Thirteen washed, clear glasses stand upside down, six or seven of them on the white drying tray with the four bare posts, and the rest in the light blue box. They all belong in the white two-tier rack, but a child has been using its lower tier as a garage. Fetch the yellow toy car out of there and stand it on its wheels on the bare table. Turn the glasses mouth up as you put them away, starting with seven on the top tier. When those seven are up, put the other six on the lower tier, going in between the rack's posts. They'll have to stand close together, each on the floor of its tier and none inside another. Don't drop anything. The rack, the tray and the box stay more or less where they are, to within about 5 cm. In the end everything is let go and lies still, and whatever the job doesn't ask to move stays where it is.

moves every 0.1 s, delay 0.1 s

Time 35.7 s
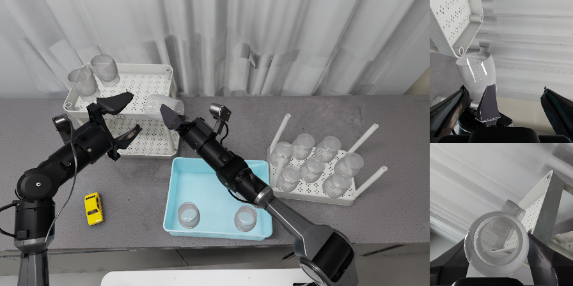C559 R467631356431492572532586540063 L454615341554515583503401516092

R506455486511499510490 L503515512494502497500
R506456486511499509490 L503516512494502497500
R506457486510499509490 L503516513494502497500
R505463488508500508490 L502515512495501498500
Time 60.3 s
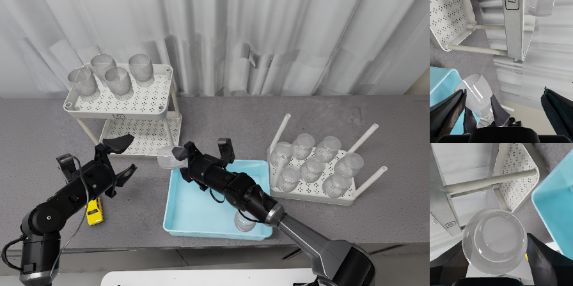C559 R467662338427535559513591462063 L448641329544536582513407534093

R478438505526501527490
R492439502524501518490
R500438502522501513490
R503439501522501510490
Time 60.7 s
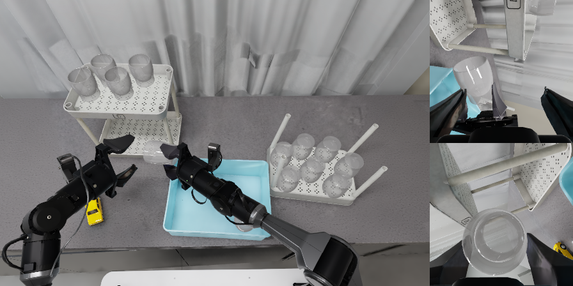C559 R460662339424522561499594465063 L448642329545536582513407534093

R504440500521501510490
R504440501521500510490
R504440501521500510490
R503444500519500509490
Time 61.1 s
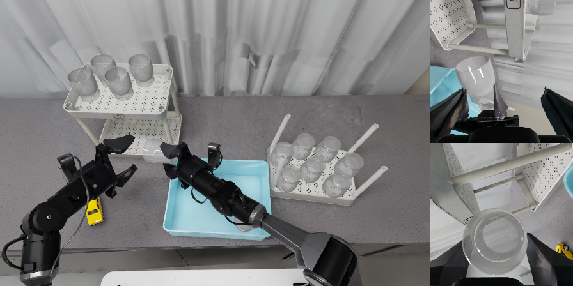C559 R460659339424519562498595469063 L448642329545536582513407534093

R504451500516501509490
R504463500512501507490
R503478501508501505490
R501490501504501503490
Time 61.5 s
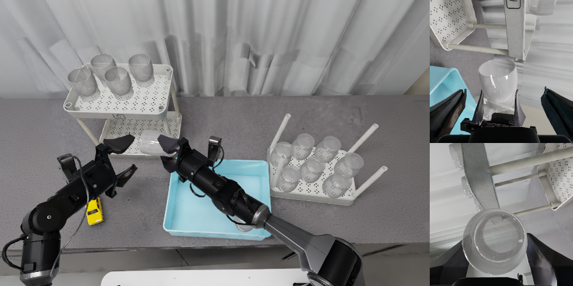C559 R461648339423506564492598481063 L448642329545536582513407534093

R500496501
hold
hold
hold
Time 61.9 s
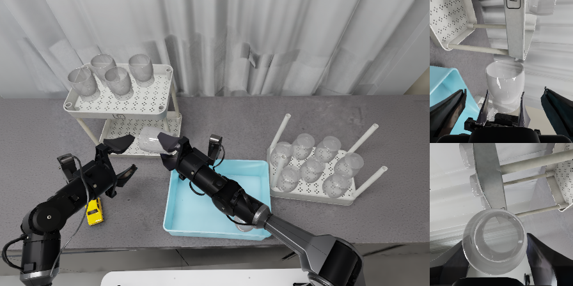C559 R461647340423504564491598483063 L448642329545536582513407534093

hold
hold
hold
hold
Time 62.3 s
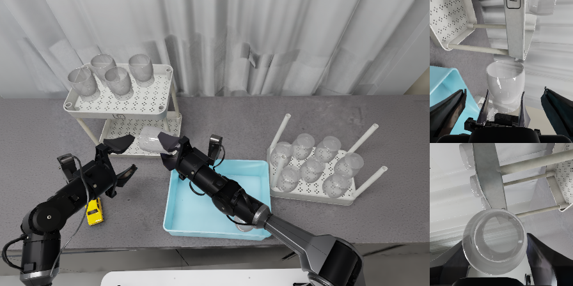C559 R461647340424504564490598483063 L448642329545536582513407534093

L504501509500500499500
L509502518501500497500
L514504528501499496500
L517504533501499495500
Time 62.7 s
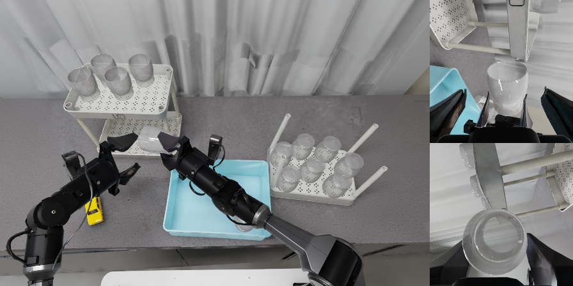C559 R461646340424504564490598483063 L451644334546537581512407535093

L517504530501499495500
L514501526501500496500
L511495518502500497500
L508491512503500499500
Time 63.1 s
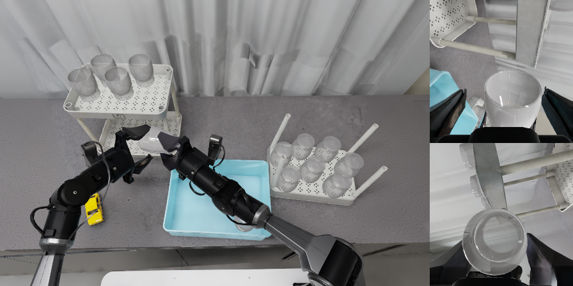C559 R461646340424504564490598483063 L456650343549538579508408539093

L504487505504500500500
L502486501505499500500
L501486499505499500468
L500486499505499500468
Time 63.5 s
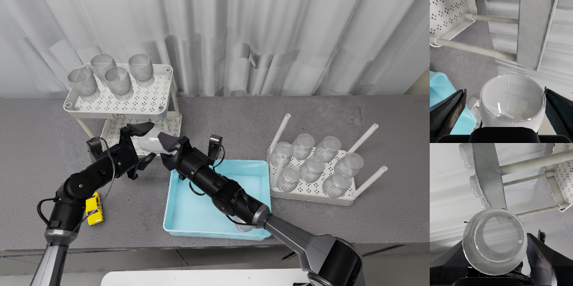C559 R461647340423504564491598482063 L457649345548537579507408538074

L500487498504499500482
R501498500 L501490496503500501492
R501498500 L501490496503500500492
R501498500 L501491497503500500493
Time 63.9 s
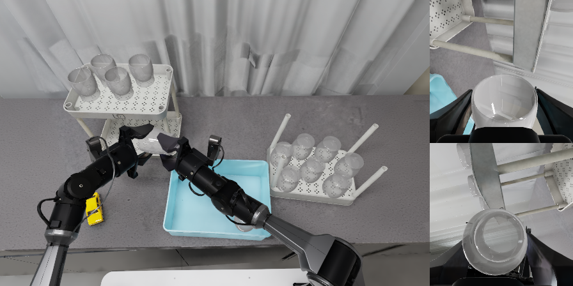C559 R460647340423504564491598483063 L456649346548536580507408538069

R500507500498500498519 L500486497504500499490
R499516500496499496519 L499482498505499498490
R503517500496500496513 L494485499504499499490
R507520499495500495500 L490488500503499499490
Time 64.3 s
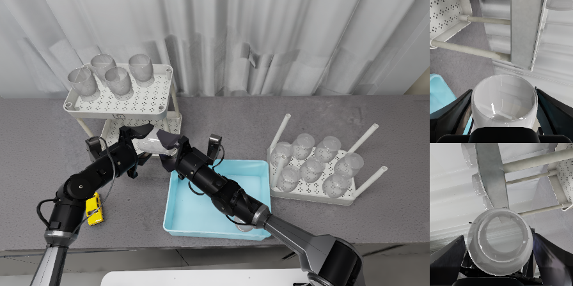C559 R461645339423502564489598484081 L456648345548536580508407536069

R512521497495500495500 L482486501504498501490
R516523496495500495500 L475484501506497504490
R518526494495500494500 L466479499511495513490
R518527493495501493500 L459475498515494520490
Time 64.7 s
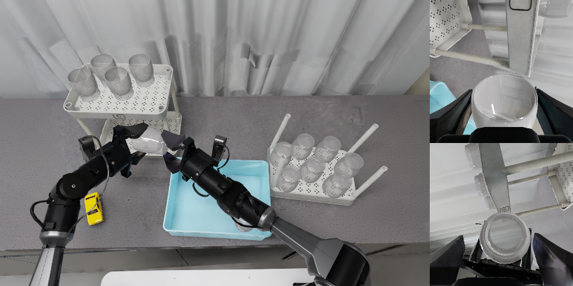C559 R465645337423503564490598483081 L450647346544536582514407533069

R526532490494501488500 L452465496519493531490
R533537487494502482500 L447458495522493538490
R547550477496500466500 L447448497524492544490
R557562468498497451500 L447441500524492546490
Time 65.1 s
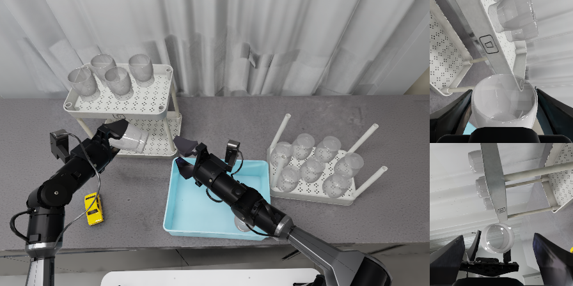C559 R476646332425511565501599485081 L435637344527532591549414516069

R560567464502492440492 L451436508523491548490
R559567464505487434492 L454434514523491550490
R556567466506482433500 L461447526519493551490
R556567469505480434500 L467459536515495551490
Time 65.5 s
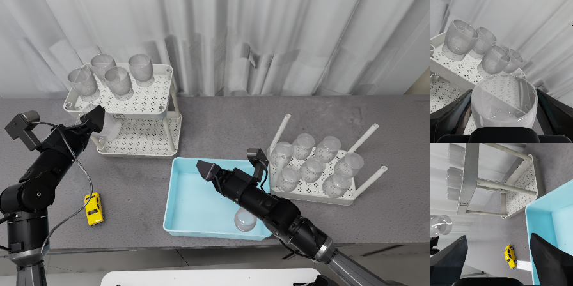C559 R496656320435545561558581502074 L423620347510523597587450503069

R554563469503476436500 L473473540511496545490
R553560468501473436500 L477481538508496540490
R550557470497473441500 L481484528507496529490
R548554471493475445500 L484482519508496521490
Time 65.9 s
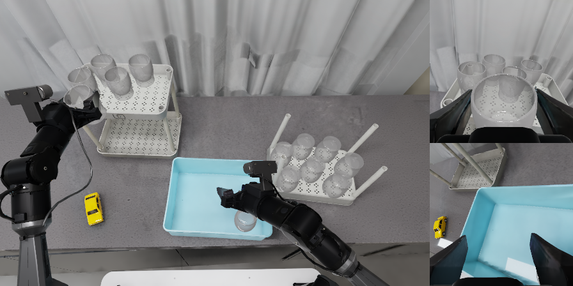C559 R514666309457573553589526537074 L417621359501526597600493500069

R537547478490482458500 L488478509509496512490
R529541483489489468500 L490474503510497508490
R519536489489495478500 L491473501510497505490
R514534492489499483500 L491473500510497504490
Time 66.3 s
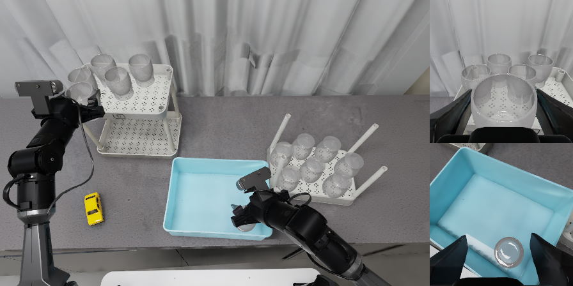C559 R520669306467581549587505549074 L417621361500526597600499500069

R512532493489501486500 L491474500510497504490
R511532493489502487500 L491476500510497504490
R511533494489502487500 L492479500509497503490
R511532494489502487500 L494484499506498502490
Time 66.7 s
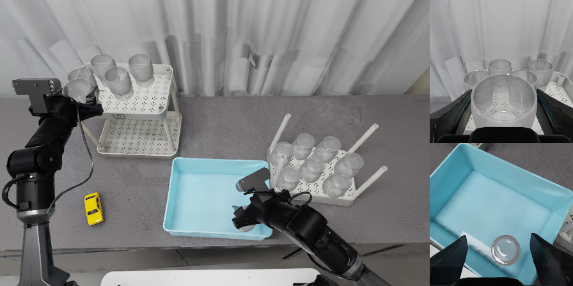C559 R520670306468581549586504550074 L416618362499521598600501501069

R510529494490502489500 L496489498504498501490
R508523494492502492500 L498494498
R506515495494502495500 L498497499
R504507497497501497500
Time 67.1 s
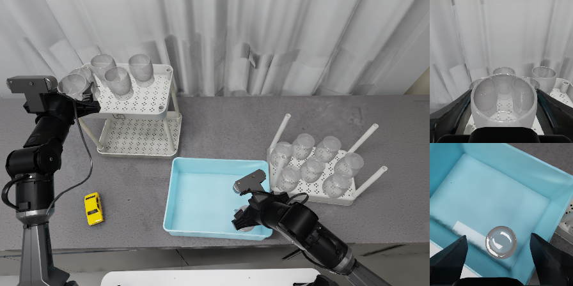C559 R522676304477587542587500549074 L415615362497518598600503503069

R502503499
hold
hold
hold
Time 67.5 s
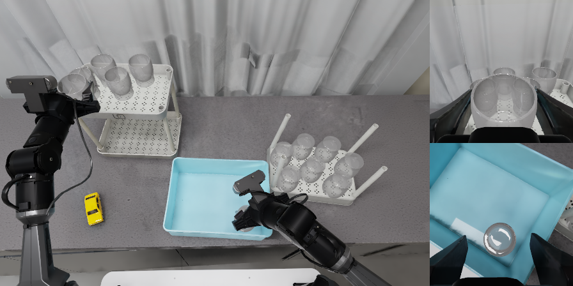C559 R523677304477588542587499549074 L415615362497518598600502503069

R501509500497500498500 L502503508
R501517500494501497500 L503506518500501500490
R500530500490501495500 L503515531
R500538501487502494500 L504526542498502500490
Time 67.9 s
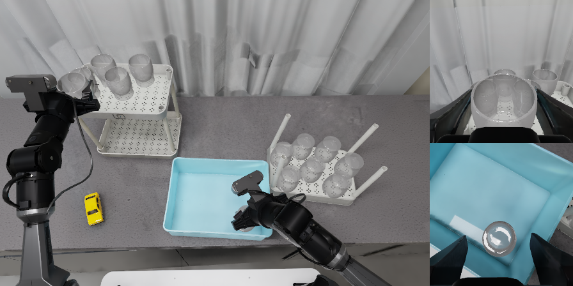C559 R523682304481591538588499548074 L415615365497516599600502503069

R499539502489501496500 L504538539496502499490
R498535503493501498500 L504543530494502499490
R497528504497500500500 L505540517496502499490
R497523504 L505537509497502499490
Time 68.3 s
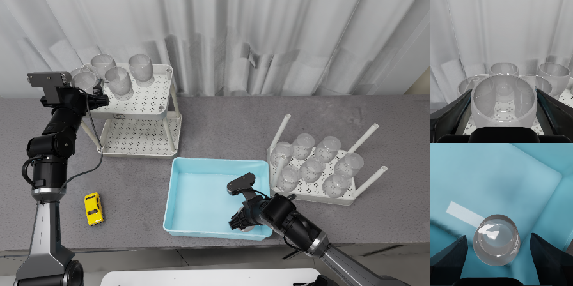C559 R523694305487595528588498547074 L415628375498521598600500502069

R498516503 L505529505
R499511501 L504522502
R499505500 L504510500500501500515
L504503498500501501515
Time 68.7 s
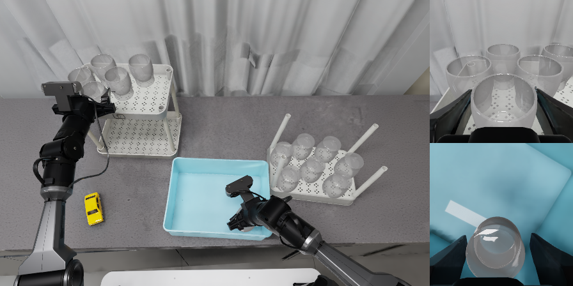C559 R523699305487595528588498547074 L415636377498522598600500502074

L505504497498501500509
L506509498496502500500
L506511499496502500500
L506512500496502501500
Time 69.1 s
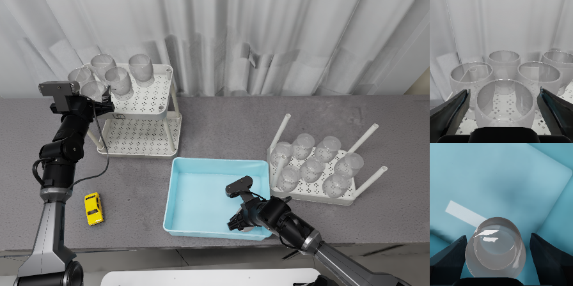C559 R523700305487595528588498547074 L415634376498519598600500502083

R499499500499500501478 L506517496492502500500
R499499500500500500478 L505523492488502499500
R499499500500500500489 L500518484489501499500
R499499500500500500492 L496510477492500499500
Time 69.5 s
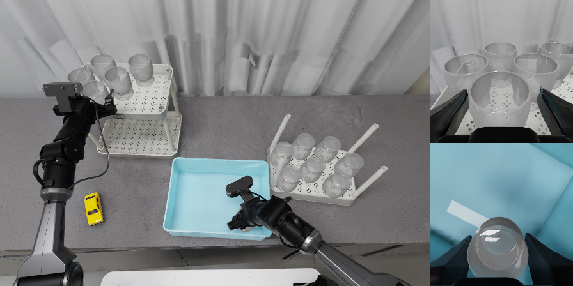C559 R523700305486595528588499547061 L416638373500528596600500500083

R499499500500500500492 L497503467494499497500
R499499500500500500492 L499501460494499495500
R499491500 L514502453492500486500
R499484500501500501490 L525504449490501480500
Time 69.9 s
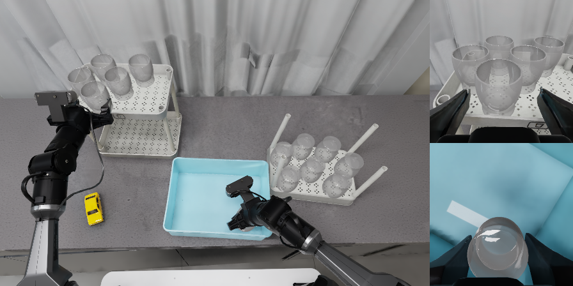C559 R523700305487595527588499547061 L418634361501530596600494500083

R497471502502500502490 L539505447487502470500
R495460505504501504490 L550507448484503463500
R484445514509505515490 L559510452480504457510
R474434521513509526490 L563511456477505455510
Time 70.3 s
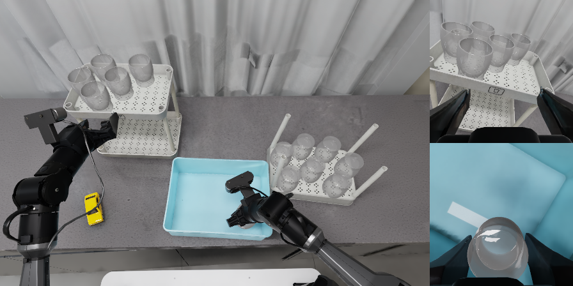C559 R520688308481593531589503545061 L436630340519537591588452501090

R465422529517517542490 L567510460474506454505
R458412535519523555490 L570509462471506453500
R459408535517526563490 L571509465467506454500
R463407533515525567490 L570510468464506456500
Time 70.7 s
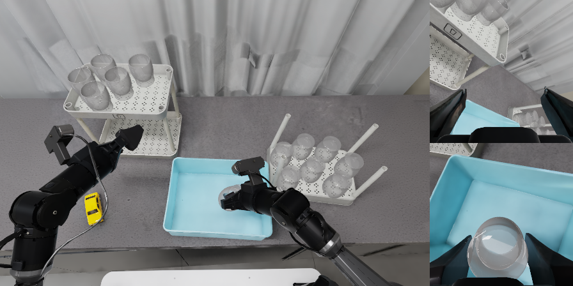C559 R509670316453573549588538528061 L455628328542541581557419512092

R469411526513522568490 L562511474466506463500
R473410522513519569490 L555512480467506469500
R476414515514513564490 L541515490473504479500
R480417509515509558490 L530517498478504487500
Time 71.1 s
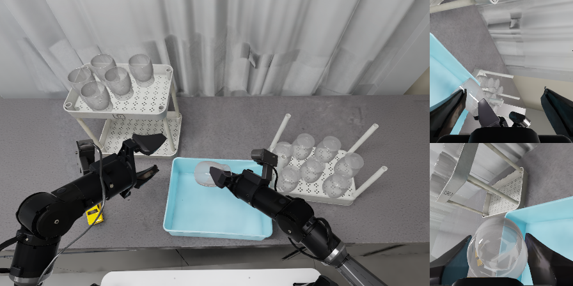C559 R496651323431527567547587514061 L472625318562541567523409535092

R487430504514505544490 L519518504485503494500
R494443502512503532490 L514518506489503498500
R500455500511502520490 L511517506491502500500
R503461499511502513490 L510517507492502500500
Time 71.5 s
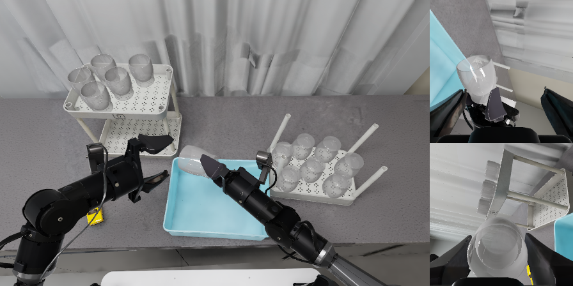C559 R491643324428507569524596514061 L475625317564541565519410538092

R505464499511502510490 L508518508492502500500
R506464499510502510490 L507518509492502501500
R506465500510502510490 L506516507493502501500
R506464500510502510490 L504511504496501501500
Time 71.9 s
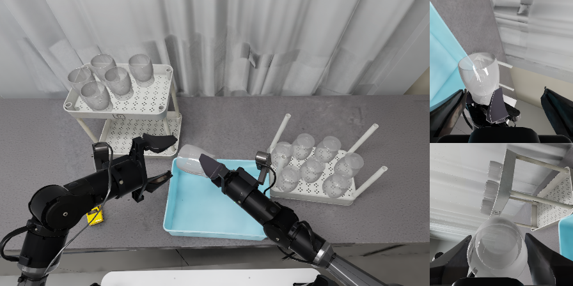C559 R491643324428506569522596515061 L476628319565545561520412543092

R506467499509502508490 L501504501
R505473499508502507490
R505479499506501505490
R504485499504501504490
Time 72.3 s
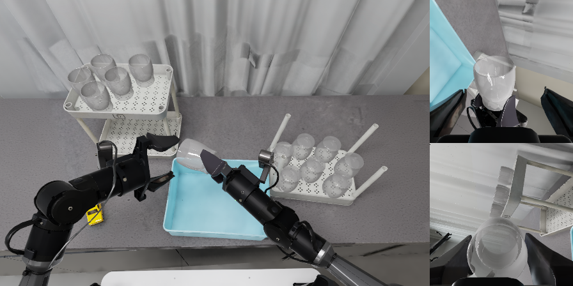C559 R492637325429497571517596521061 L477629319565545561520412544092

R502492498
R501497499
hold
hold
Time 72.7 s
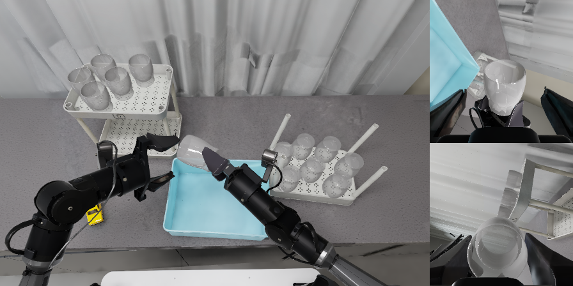C559 R493634324430494571515596523061 L477629319565546561520413544092

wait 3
L505502505
L510504512502499500500
L517507518
L520509524502497500500
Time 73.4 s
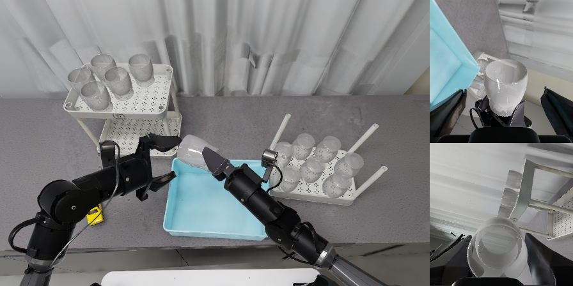C559 R493634325430494571515596523061 L480631321565546561521412543092

L519509523502497500500
L517507520502498500500
L512503515
L509500511503499499500
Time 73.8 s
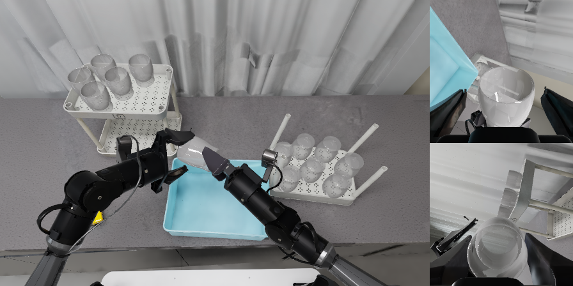C559 R493634325430494571515596523061 L486635327564547561521413544092

L504496507503499499500
L502494504503498499500
L500494502503498499469
L500494502503499499469
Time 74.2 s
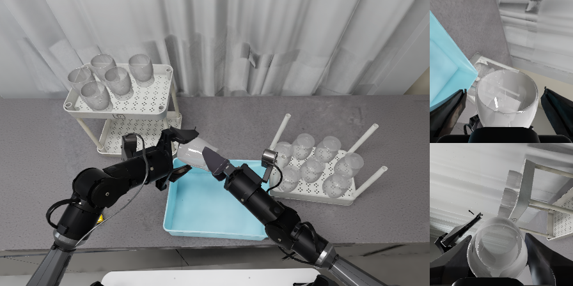C559 R493634325430494571515596523061 L486636328564547561521413544079

L500494503503499499482
L499495502503499500492
L499495502503499500492
L500495502502499500492
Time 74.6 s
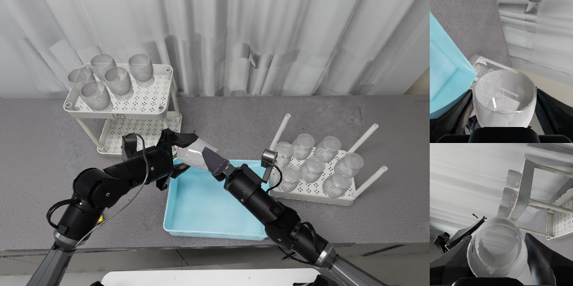C559 R493634324430495571515596523061 L487635328564546561520413544070

R498507501498499498522 L500489502504499498490
R497515501496499496522 L499482503506499496490
R501517498495499496513 L495484504505499497490
R505521496495499495500 L490488505503499497490
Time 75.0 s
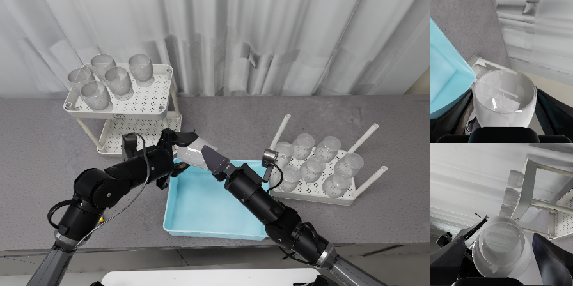C559 R493633324430493571514596523081 L486635329564545563521412542070

R512523492494500494500 L484487508505499499490
R517527490494500493500 L479485511508499502490
R529533488493502489500 L473477517517499510490
R538539487492504486500 L469470522525499517490
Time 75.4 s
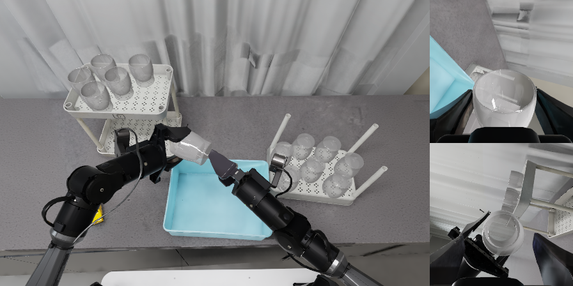C559 R502634319430495571516596522081 L479633334559543568529410532070

R553550490492509474500 L467458528533498526490
R565559495493512465500 L465451533539497531490
R574567500493516454500 L466446536541496535490
R578570503492516448500 L468444536541495537490
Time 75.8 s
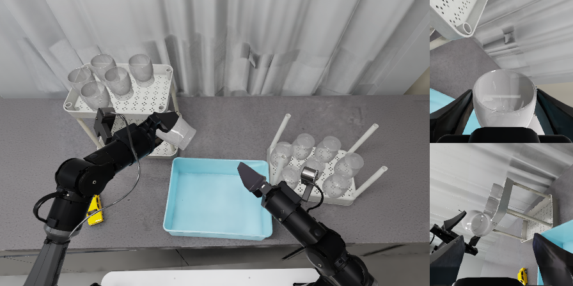C559 R522641316442512580544588519081 L470625343548536580557418503070

R580572503487515445500 L471446535538494539490
R580572502484513444500 L472447535537493541490
R579569499479510448500 L472454537532491543490
R580566496476509451500 L471461540529489544490
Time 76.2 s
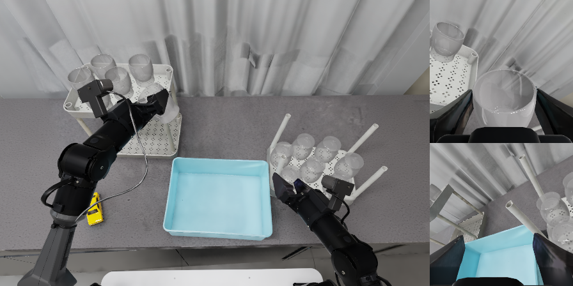C559 R551657317476542588589546502081 L462616358530526592588455484070

R574561493473506460500 L472474539521488538490
R568558491471505468500 L473485536515488532490
R551549492474504479500 L479486524510491521490
R533543494477503490500 L484482513509494514490
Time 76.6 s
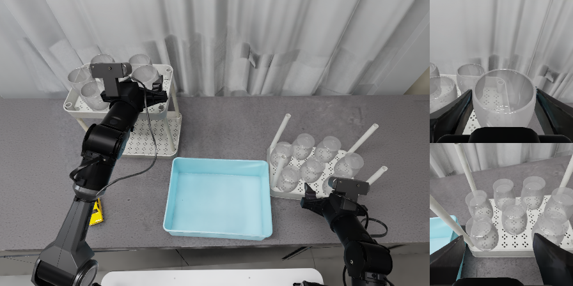C559 R576668315509560579599500489081 L456621374511526596599495490070

R516534496483502498500 L487474500509496507490
R506529497486501503500 L487468493509497504490
R500527498488500505500 L488465489509498502490
R499527498488500506500 L489465488509498501490
